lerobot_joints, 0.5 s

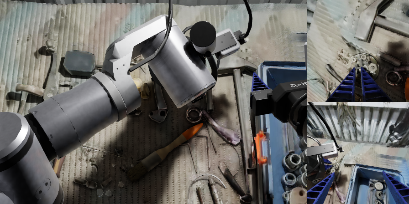R joints -11 -7 -7 -139 -15 88 -93, 437 -217 192, 81 13 -57, 16 -99 -1, 103. L joints -75 10 -60 -50 49 62 96, 507 -66 36, 36 -20 -91, -86 -45 -24, 14. Camera 140 9 831, 36 -1 -93, -2 -100 0
{"right_j1.pos": -10.7, "right_j2.pos": -6.7, "right_j3.pos": -7.4, "right_j4.pos": -139.3, "right_j5.pos": -14.7, "right_j6.pos": 87.7, "right_j7.pos": -93.4, "right_grip.pos": 100, "left_j1.pos": -75.2, "left_j2.pos": 9.9, "left_j3.pos": -60.0, "left_j4.pos": -50.2, "left_j5.pos": 48.6, "left_j6.pos": 62.5, "left_j7.pos": 96.0, "left_grip.pos": 13}

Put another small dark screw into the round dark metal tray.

{"right_j1.pos": -10.7, "right_j2.pos": -6.7, "right_j3.pos": -7.4, "right_j4.pos": -139.3, "right_j5.pos": -14.7, "right_j6.pos": 87.7, "right_j7.pos": -93.4, "right_grip.pos": 100, "left_j1.pos": -76.1, "left_j2.pos": 10.3, "left_j3.pos": -59.6, "left_j4.pos": -50.4, "left_j5.pos": 49.8, "left_j6.pos": 64.4, "left_j7.pos": 96.5, "left_grip.pos": 28}
